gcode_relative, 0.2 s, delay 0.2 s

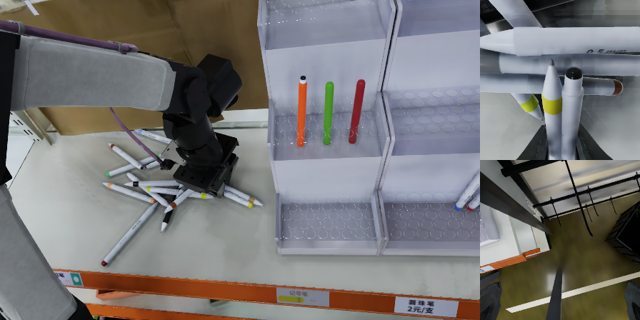R 275 -353 302, 45 1 -89, -1 -100 -2, 90. L 304 248 17, -2 -7 -100, 99 -11 -1, 18. Camera 57 6 550, 47 35 -81, 37 -91 -18

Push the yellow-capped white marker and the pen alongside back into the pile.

T2 G91 G1 X-0.4 Y7.9 Z-0.1 A0.0 B0.0 C0.0 S13.1
